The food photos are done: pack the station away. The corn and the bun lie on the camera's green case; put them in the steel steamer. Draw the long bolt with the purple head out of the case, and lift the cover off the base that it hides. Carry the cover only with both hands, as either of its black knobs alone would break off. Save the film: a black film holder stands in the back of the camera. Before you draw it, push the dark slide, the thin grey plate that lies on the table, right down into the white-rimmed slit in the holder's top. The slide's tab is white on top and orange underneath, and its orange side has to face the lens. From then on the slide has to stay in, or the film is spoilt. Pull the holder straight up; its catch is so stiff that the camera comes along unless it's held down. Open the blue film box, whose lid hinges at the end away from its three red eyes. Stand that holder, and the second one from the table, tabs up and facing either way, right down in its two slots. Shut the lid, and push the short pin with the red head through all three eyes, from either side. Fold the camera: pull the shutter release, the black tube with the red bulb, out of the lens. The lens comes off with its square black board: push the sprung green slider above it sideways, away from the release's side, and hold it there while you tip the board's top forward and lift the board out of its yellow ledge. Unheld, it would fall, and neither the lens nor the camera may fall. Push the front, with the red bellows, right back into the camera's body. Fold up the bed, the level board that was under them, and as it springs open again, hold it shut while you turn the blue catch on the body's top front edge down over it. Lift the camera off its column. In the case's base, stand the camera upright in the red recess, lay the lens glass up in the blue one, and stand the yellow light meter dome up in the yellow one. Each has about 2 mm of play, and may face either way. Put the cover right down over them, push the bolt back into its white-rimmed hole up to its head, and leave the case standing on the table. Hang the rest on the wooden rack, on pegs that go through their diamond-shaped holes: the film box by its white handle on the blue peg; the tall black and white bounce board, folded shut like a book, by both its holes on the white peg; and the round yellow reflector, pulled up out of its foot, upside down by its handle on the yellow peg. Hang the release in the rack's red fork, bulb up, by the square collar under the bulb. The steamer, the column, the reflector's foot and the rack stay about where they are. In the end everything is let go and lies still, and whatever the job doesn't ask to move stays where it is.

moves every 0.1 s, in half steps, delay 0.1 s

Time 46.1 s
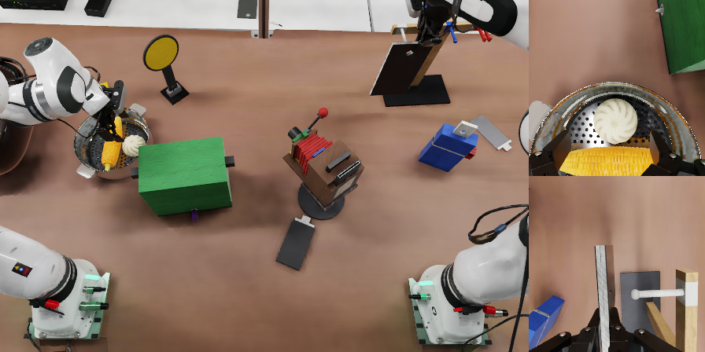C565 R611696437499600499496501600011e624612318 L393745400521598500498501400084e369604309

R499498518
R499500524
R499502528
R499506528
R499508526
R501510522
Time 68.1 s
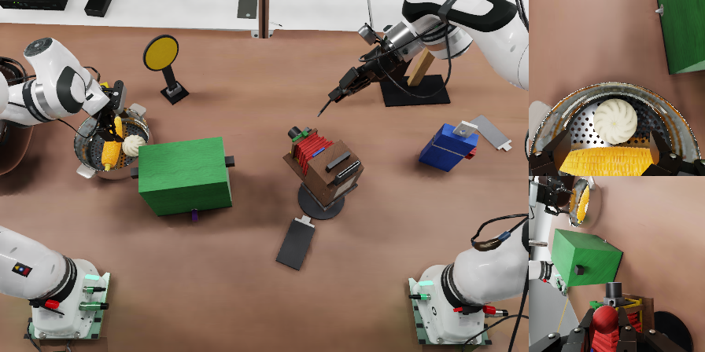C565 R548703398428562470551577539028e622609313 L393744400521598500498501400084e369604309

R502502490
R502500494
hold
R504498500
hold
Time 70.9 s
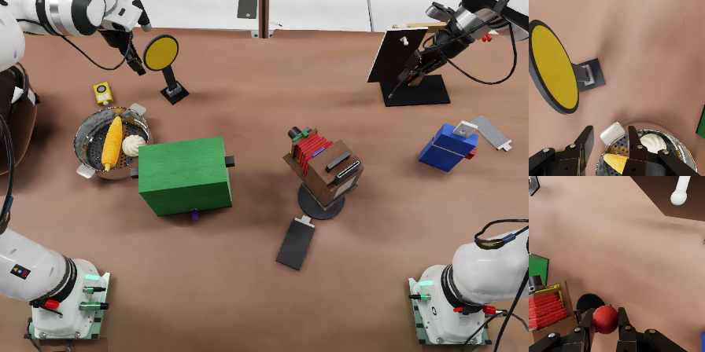C565 R600700412452587491582548531028e629606303 L411711435512599504541499409040e376609321

R587494528511514482490 L524446585492474514500
R587492530511514482490 L526446587492474514500
R587492530509514482490 L524448587494472514500
R587492530509514482490 L524448587494472514500
R589492532509514482490 L520478577494476514500
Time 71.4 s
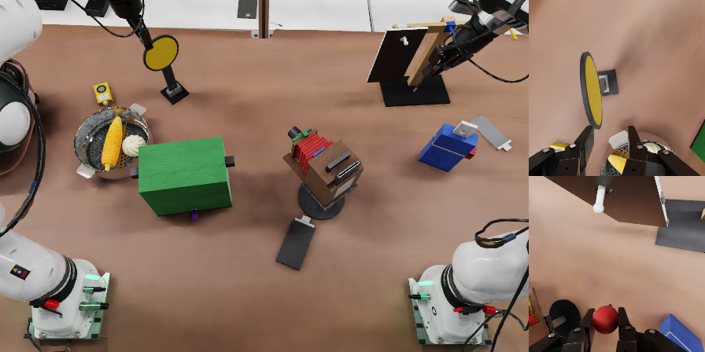C565 R617699417463593499590536526028e630605301 L418699448507600502555498417040e382615331

R589492534509514482490 L516508570494480514500
R587492532510514484490 L510532562496482514500
R587492534510514484490 L501532546496486512500
R589494536509512482490 L495520530496492510500
R589496536509512482490 L488504516498494508500
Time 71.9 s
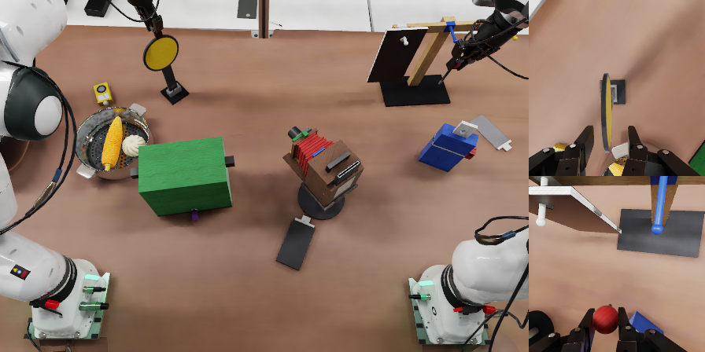C565 R635697422475597507595523519028e632605301 L423701457504600501563498423040e387624341

R589496538509512482490 L484494510498496508500
R589498540509514482490 L484490506498496508500
R589500542509514482490 L484492504498496508500
R587502548507512482490 L488496506498496506500
R579504550508510484490 L494502506
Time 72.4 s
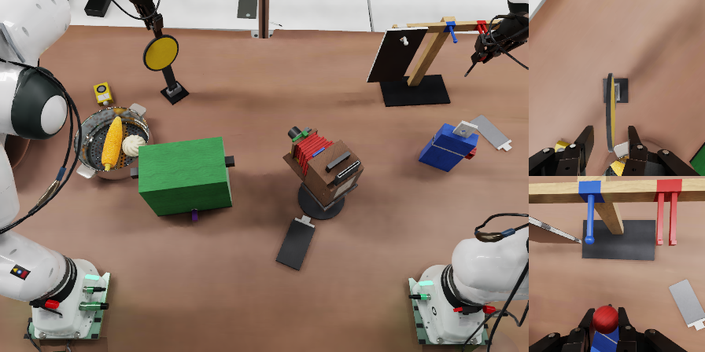C565 R653695426488598514599510512028e633606302 L421700458502600500564499423040e387626343

R569506552506508486490 L498506506
R557508548506508488490 L500506504
R539508539504506492490
R525508541504504494490
R517506542 L498496496
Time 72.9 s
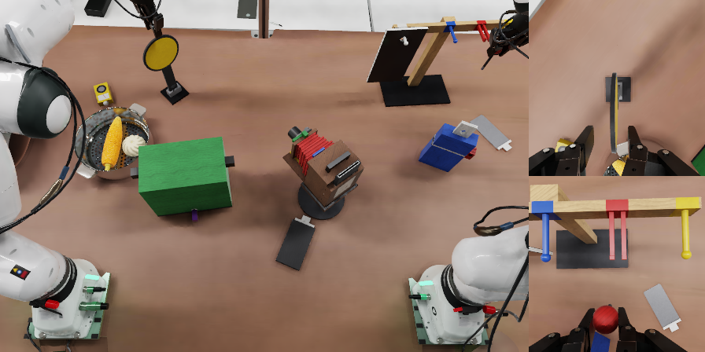C565 R664694431497599517600502507028e634607306 L421701459500600500565500424040e388628344

R513506542 L498496496
R511508542 L498498496
R511508540 L500498496
R511510538 L500498496
R509508536502502498490 L500498496
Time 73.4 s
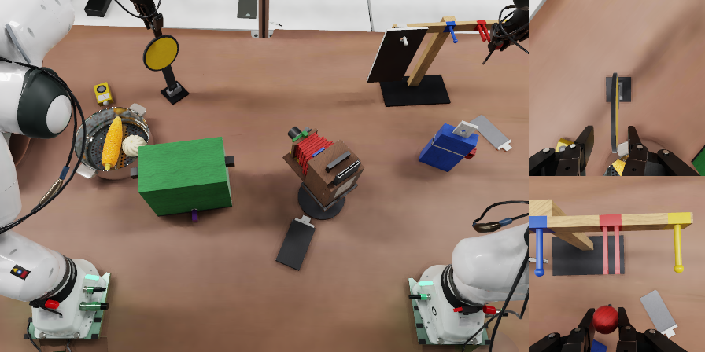C565 R665694436498598518600501507028e635608309 L421701459500600500565500424040e388628344

R509508532 L500498496
R507508524 L500498496
R505508520 L500498496
R504508516 L500498496
R502508514 L500498496
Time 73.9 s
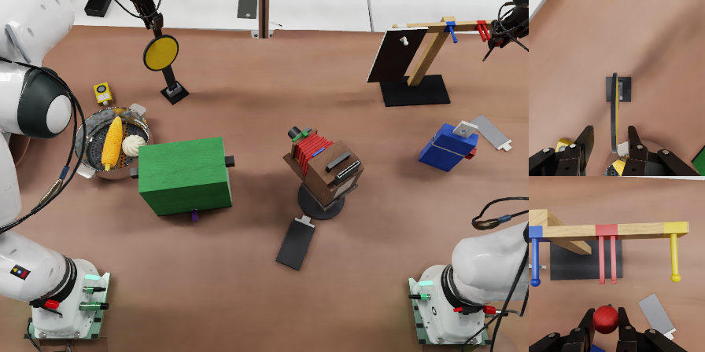C565 R666694439498598518600500506028e635609312 L421701459500600500565500424040e388628344

R502508514 L500498496
R502508512 L500498496
R502506512 L500500496
R502506510 L500500496
R500502508 L500502496
R496500506 L500502496
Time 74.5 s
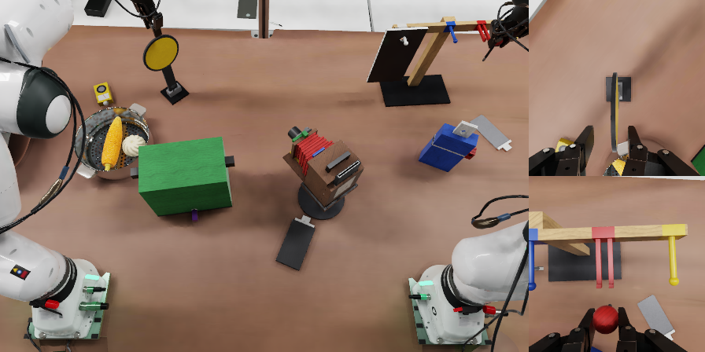C565 R667695440499598518600500506028e635610313 L421700459500600500565500424040e388628344

R496498502 L500502496
R496498500
hold
hold
hold
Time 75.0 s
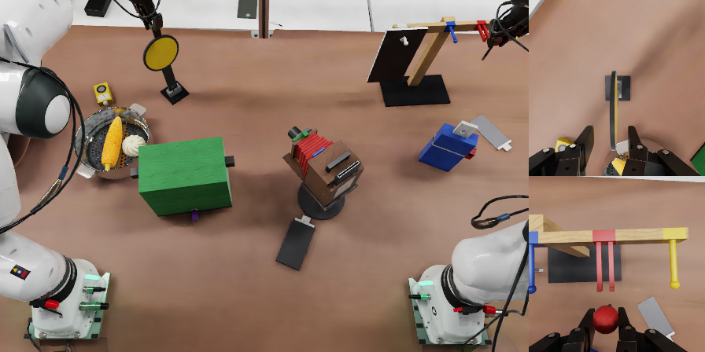C565 R667695441499598518600500506028e635610314 L421701459500600500565500424040e388627344

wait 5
L500500504
L500500504
L500500504
hold
hold
hold
hold
R496498504
R496498510504500500490
R496498514
R494500516
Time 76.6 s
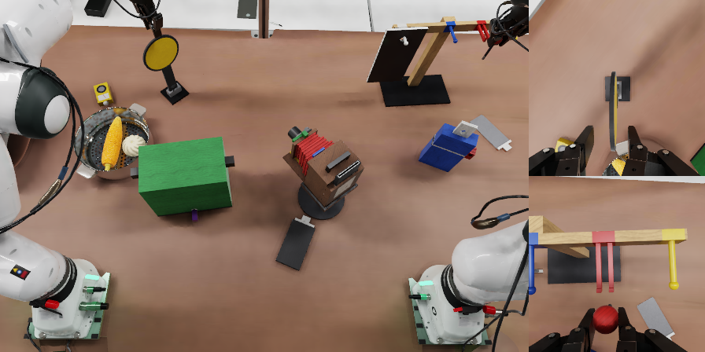C565 R667695441499598519600499506028e635610314 L421700459500600500565500424040e388627344

R495502518
R495504522
R497504522
R499504520
R501504520
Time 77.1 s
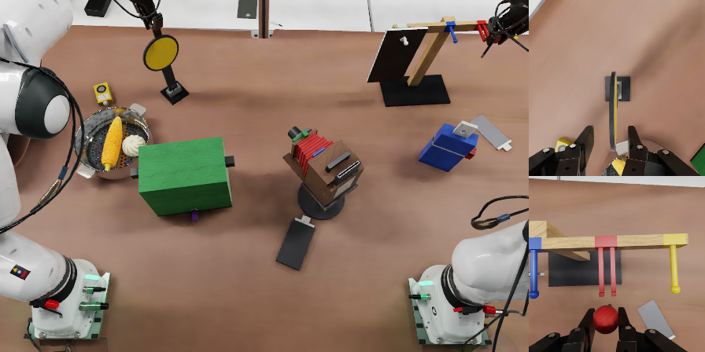C565 R666694442500598520600499506028e635610314 L421700459500600500565500424040e388627344

R501504518
R501504518
R501504518
R500506516
R500504510
R500502504
hold
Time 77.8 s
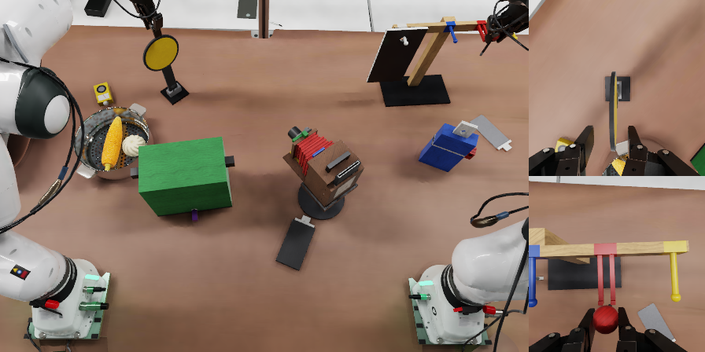C565 R666695445500598520600499506028e635611316 L421700459500600500565500424040e388627344

R500498496
R500496494
R500498494
R500498492
R500498494
R500498494
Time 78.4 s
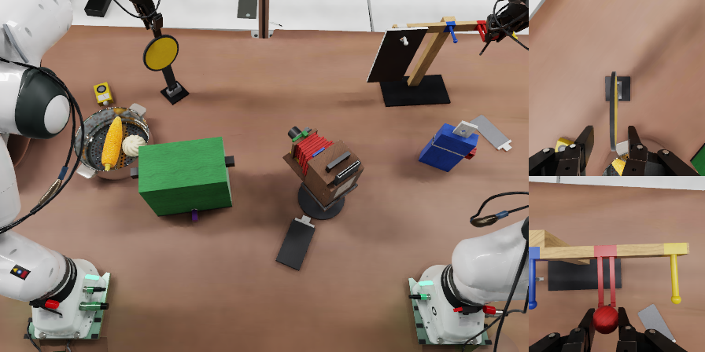C565 R666695445499598520600499506028e635611317 L421700459500600500565500424040e388627344

R500498496
R498498496
R498498496
R498498496
R500498496
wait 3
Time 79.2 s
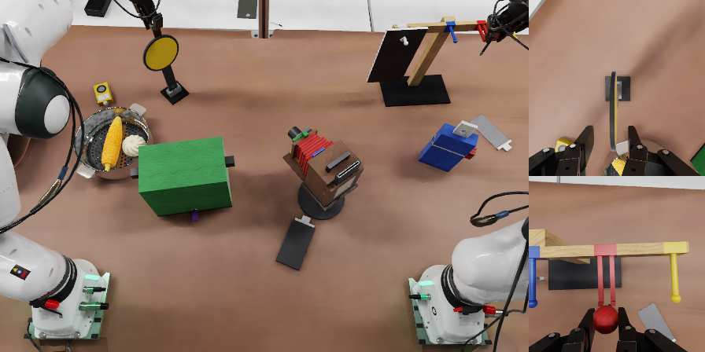C565 R666695445499598520600500506028e635611316 L421700459500600500565500424040e388627344

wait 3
R498502504502500502490
R498504508
R498504514
R501504518
R501504524
R501504530
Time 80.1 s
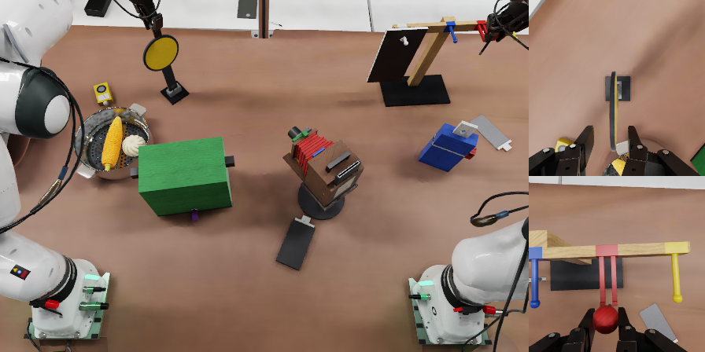C565 R666695445498598520600501505028e635611316 L421701459500600500565500424040e388627344

R503504532
R505504530
R505506528
R505506526
R505506526
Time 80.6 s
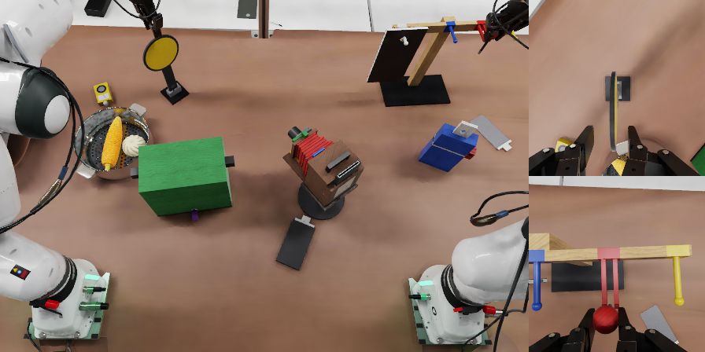C565 R665695446498598521600501506028e635611317 L421701459500600500565500424040e388627344

R507504524
R505504522
R503504520
R500502514
R500500506
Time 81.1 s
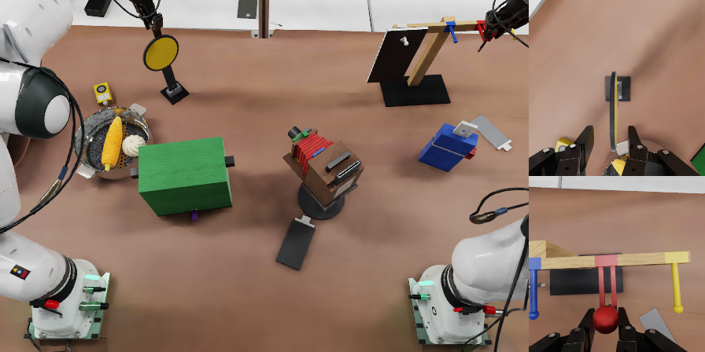C565 R666695449498598521600501505028e636613319 L421701459500600500565500424040e388627344

R500498498
R500496494
R500496492
R500498492
R500498492
R500498492
R500498492
R500498492
R500498492
R500500492
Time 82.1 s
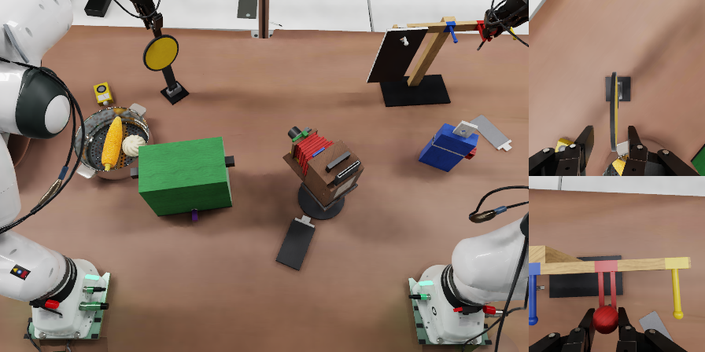C565 R666695450498598521600500506028e636613320 L421701459500600500565500424040e388627344

R500502492
R500502492
R500504494
R500502496
hold
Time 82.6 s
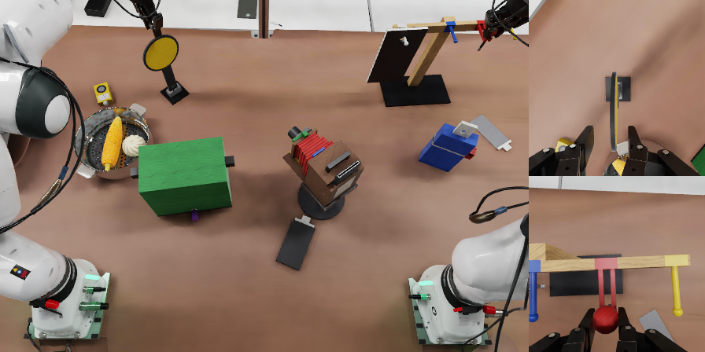C565 R666695449498598521600501506028e636613320 L421701459500600500565500424040e388627344

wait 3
R498500510
R499500520
R499500520
R499500526502498500490
R499500532
R499500536
R499504538
R499508540
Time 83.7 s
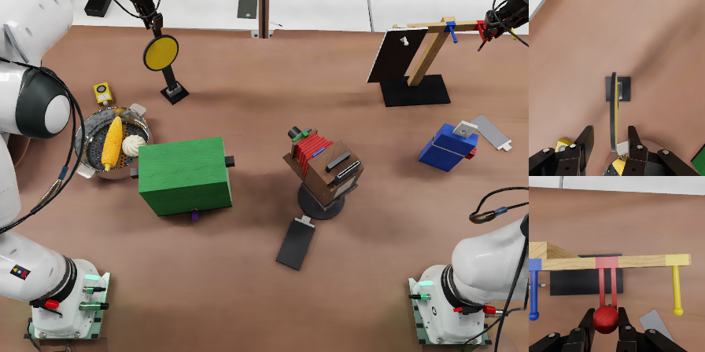C565 R666695449498598521600501506028e636613320 L421701459500600500565500424040e388627344

R499514540
R499518540
R499516538
R499512536
R499506534
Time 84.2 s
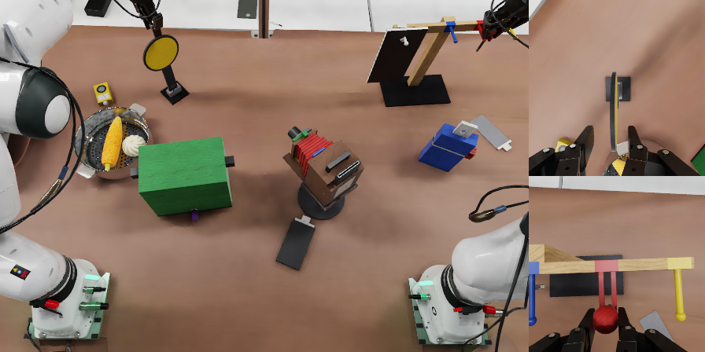C565 R666697450498598520600501506028e636614321 L421701459500600500565500424040e388627344

R499504534
R499502534
R499504534
R501504530
R501504522
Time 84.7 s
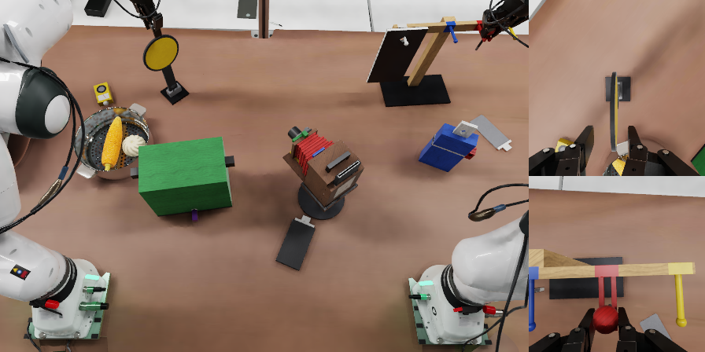C565 R666697452498598521600501507028e636615323 L421701459500600500565500424040e388627344

R500502514
R502498504
R502496498
R502494494
R502496492
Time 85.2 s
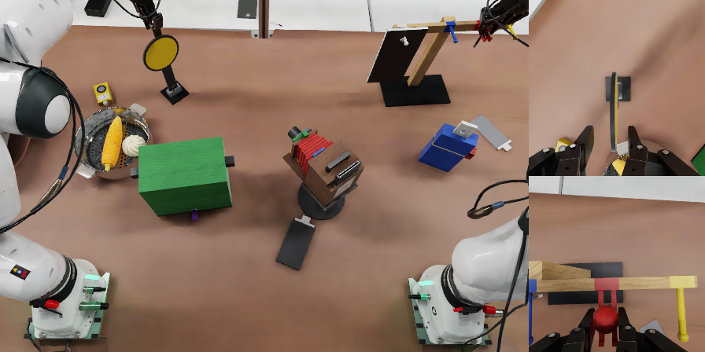C565 R665698455498598522600500507028e636616325 L421701459500600500565500424040e388627344

R502498492
R502498492
R502498492
R502498492
R500498492
R498498492
R498498492
R498500492
R498500492
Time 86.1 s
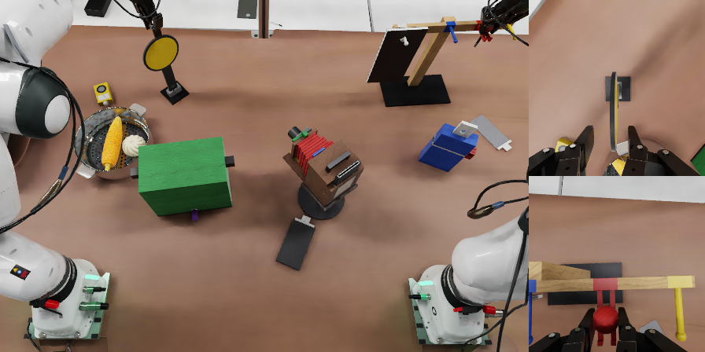C565 R666697455498598522600500507028e636616325 L421701459500600500565500424040e388627344

R498502492
R498504494
R500504496
R500502498
hold
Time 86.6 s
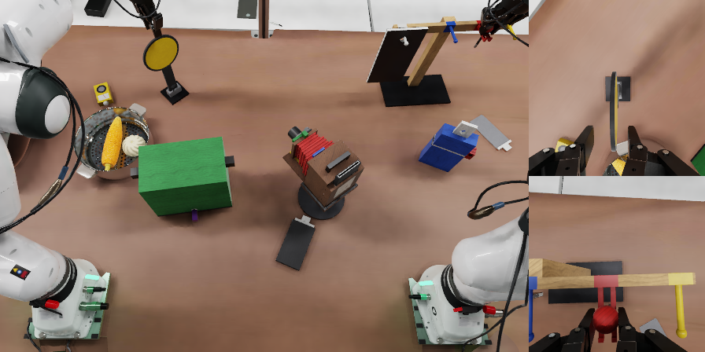C565 R666697455498598521600501507028e636616324 L421701459500600500565500424040e388627344

hold
hold
R500500500502500500521 L500518500
R500500500502500500521 L500534500
R500500500502500500521 L500550500
R500500502502500500514 L500562502
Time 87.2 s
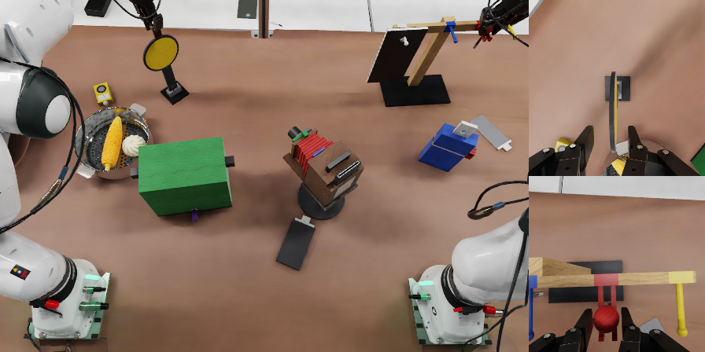C565 R666697454498598521600501507041e636615324 L421702459500600499565499424040e388628344

R502478498 L500566502
R502456494 L500564502
R502440490 L500550500
R502436486 L500536500
R502442488 L498524500
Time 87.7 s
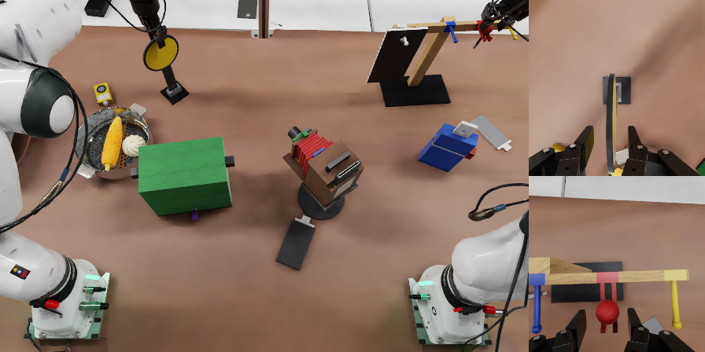C565 R665692453498597523600501507049e636614322 L421712459499600498565499424040e388629345

R504462494 L498514500
R506472500 L498510500
R508478502 L500508500
R508478504 L500508500
R508476504 L500506498
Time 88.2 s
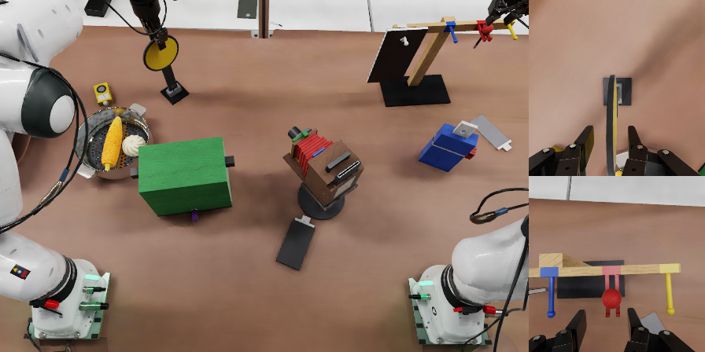C565 R665685451497597523600502507049e636612319 L421714459500600499565500424040e389629346

R508474502 L498502494
R508474502 L498498494
R508474502 L500494494
R508480502 L500492494
R510486504 L500494494
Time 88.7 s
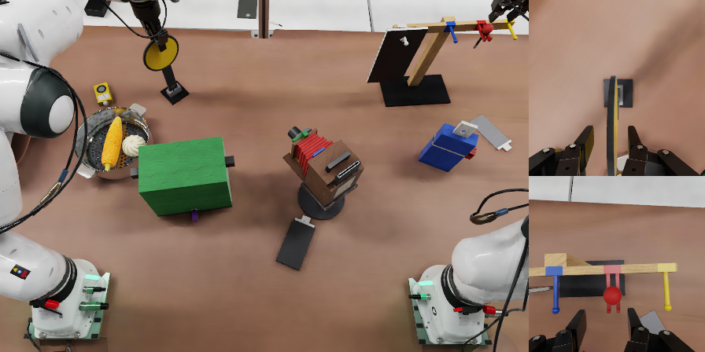C565 R665682450497597524600502507049e636612318 L421715460500600500565500424040e388629345

R510492506 L500496496
R510494506
R510494506 L500502500500500500460
R508494506 L502502502500500500460
R510496508 L502502502500500500462
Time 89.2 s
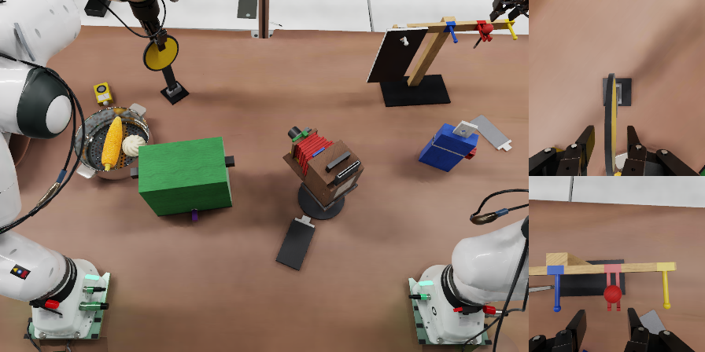C565 R665681450496597523600502507049e636612318 L421714459500600500565500424030e388628344

R508500510 L502502502500500500477
R508504510 L500502502500500500492
R508508508 L500502502500500500493
R504506506 L500502502500500500493
R502502502
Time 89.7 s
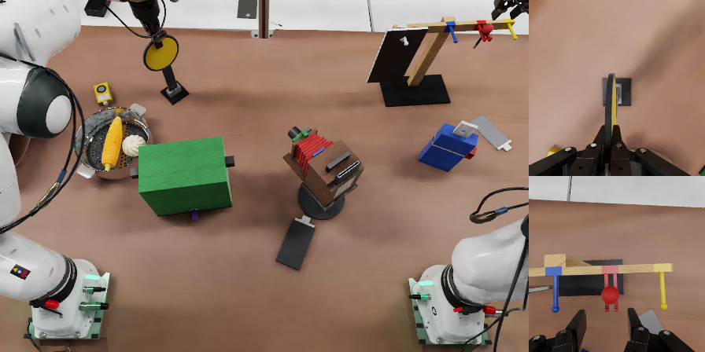C565 R666680450497597522600501507049e636612319 L421714459500600500565500424007e388628344

hold
R500496498
R498498496
R498498496
R498500496
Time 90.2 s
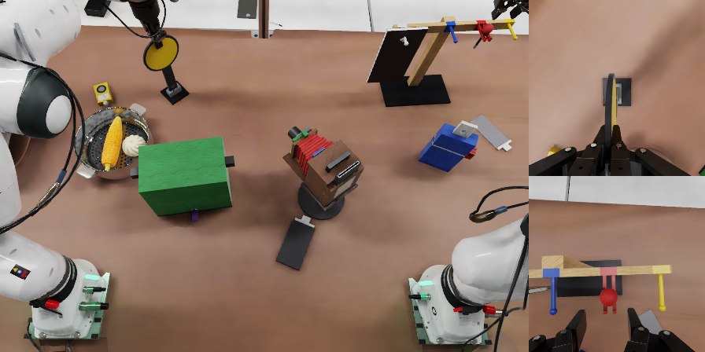C565 R666680451498597522600501507049e636613320 L421714459500600500565500424007e388628344

R498500496
R498500496
R498500496
R498500496
R498500496
R498500496
R498500496
R498500496
R498500496
R498500496
R498500496
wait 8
R472498493498510510514 L500488502
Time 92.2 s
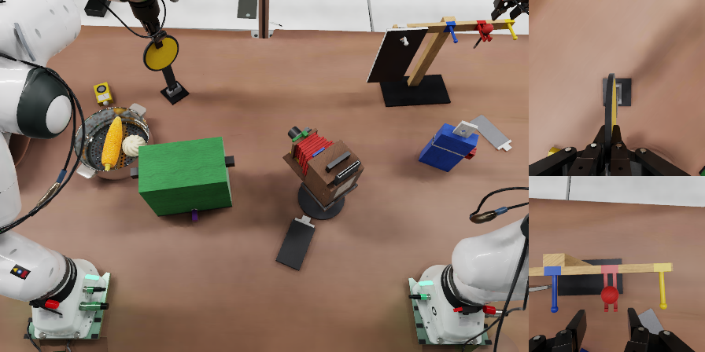C565 R666680450498598522600501507049e636613319 L421714459500600500565500424007e388628344

R444498484497520522514 L500474502
R444498486497518522513 L500474502
R427496480497522528500 L500462502
R415496478495526536500 L500452500
R429498482497520530500 L500454498
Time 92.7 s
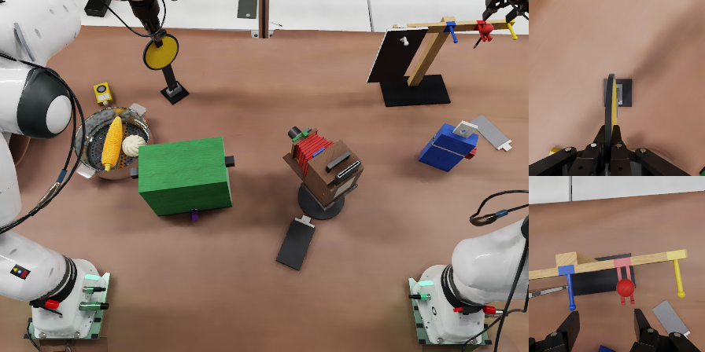C565 R659680448492598520599509495062e635612317 L421713459500600500565500424007e388628344

R423496480495520532500 L500436498
R411496478495524536500 L498420496
R428496484497520530500 L498430494
R423494482495520532500 L502418488498496498493
R417494480493522534500 L507408482496494494493
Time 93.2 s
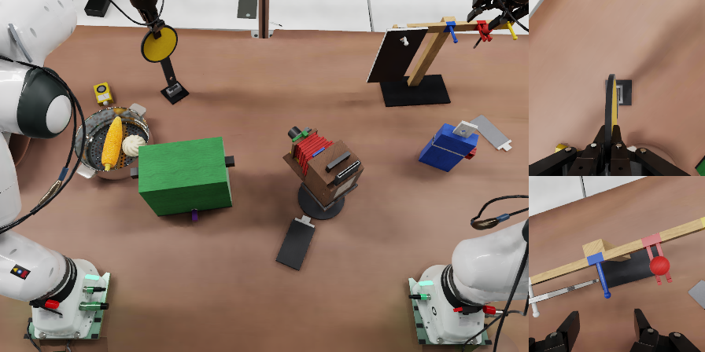C565 R647681444479596519595524480062e634610314 L422705460501600501565500424007e388628345

R428494484495520530500 L507416480494494494493
R423492482493522532500 L529416463489486482493
R415492480491524534500 L551424451485478472493
R425490482493520530500 L549438451485478474493
R421490480491520532500 L556438440483476470493
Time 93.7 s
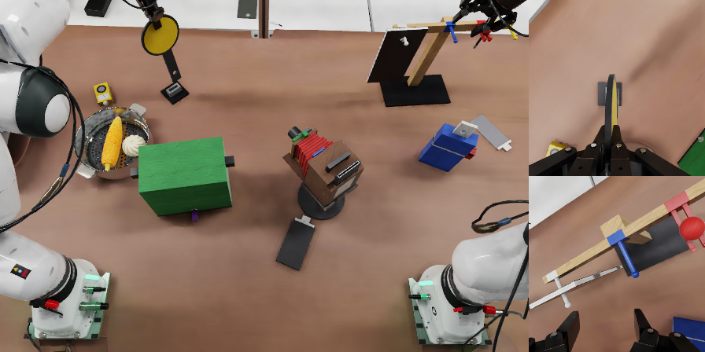C565 R634681440467593517586537464062e633609311 L425695458507600498567493426007e387628344

R413488478487524536500 L564436432481474467493
R428488484491518530500 L552442439483478472493
R424488484489520532500 L554442432481476471493
R415486482487522534500 L560440424479474469493
R428488486489518530500 L548448429481478473493
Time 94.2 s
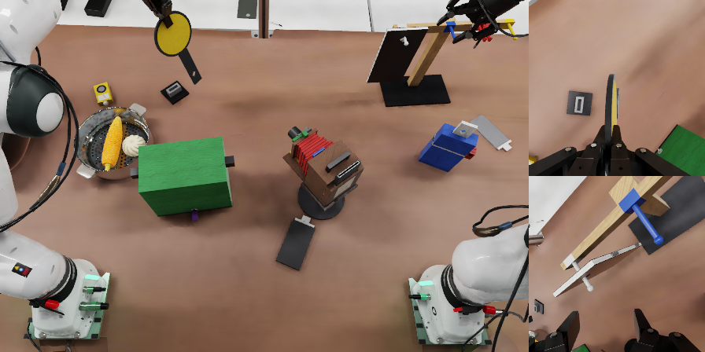C565 R622681436454588515573547450062e632608309 L436688453525597493573476436007e385626343

R424486484487520530500 L552444423481478471493
R417484482485522534500 L560440418481474467493
R430484486487518530500 L550448429483478472493
R426484484485518530500 L552446425483476472493
R417482482483520534500 L560442422481474469493
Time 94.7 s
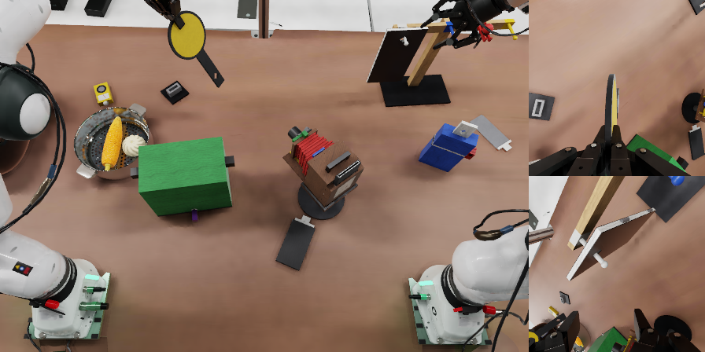C565 R609681432443581512558551436062e632607306 L446682445542590488574458447007e383621339

R432482488487516528500 L550450431483478472493
R428484486485518530500 L552448427483476470493
R420482484481520533500 L558444422481474469493
R432480488485516528500 L546448431483478474493
R428480486483516530500 L550446425483476472493
